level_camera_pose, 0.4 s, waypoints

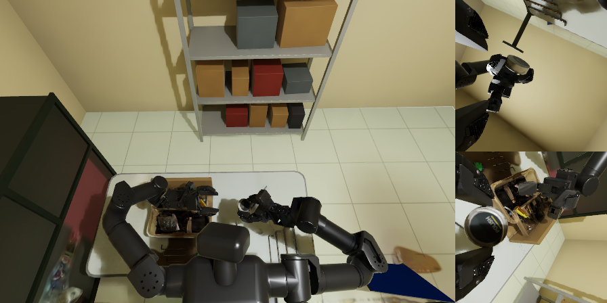R 49 1107 457, -68 58 45, 58 4 82, 68. L -54 1073 458, 99 -9 -13, -2 -87 50, 82. Camera 1392, -2 82 57, 100 2 0
R512777364432558545558504582068 L486768364599491487498413550082

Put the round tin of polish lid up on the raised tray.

R514777366436565541555503583057 L486769364599492486499413549082
